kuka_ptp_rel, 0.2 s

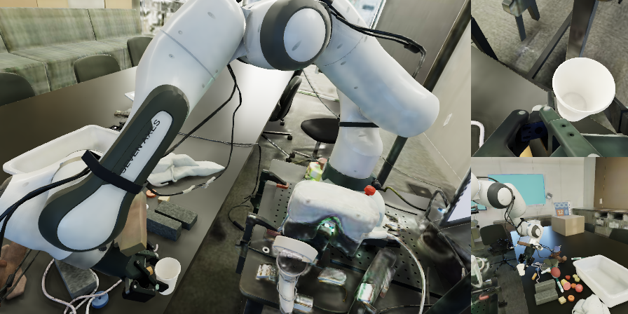R joints 32 58 12 -84 -4 99 12, 358 347 90, -57 -35 -74, -51 86 -1, 51. Camera 181 675 644, 16 -84 -52, -95 -28 16

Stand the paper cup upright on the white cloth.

PTP_REL {A1 -2.20, A2 -3.07, A3 -0.83, A4 -4.40, A5 -0.71, A6 1.23, A7 -1.56}
GRIP(51.7)
